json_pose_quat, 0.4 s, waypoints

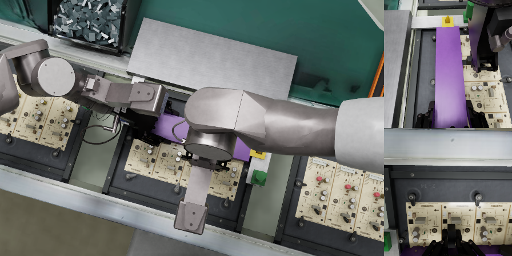R 254 68 6, -8 0 -100, 0 100 0, 12. L 305 157 15, 1 -70 -71, -100 -1 0, 50. Camera 141 45 854, 20 8 -98, 27 -96 -2
{"right": {"position": [0.254, 0.068, 0.006], "rotation": [0.040, 0.001, -0.999, -0.002], "gripper": 0.012}, "left": {"position": [0.305, 0.157, 0.015], "rotation": [0.265, 0.656, -0.653, 0.270], "gripper": 0.050}}

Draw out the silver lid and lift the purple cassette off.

{"right": {"position": [0.243, 0.067, 0.006], "rotation": [0.045, 0.000, -0.999, -0.006], "gripper": 0.000}, "left": {"rotation": [0.266, 0.656, -0.653, 0.269], "gripper": 0.009}}
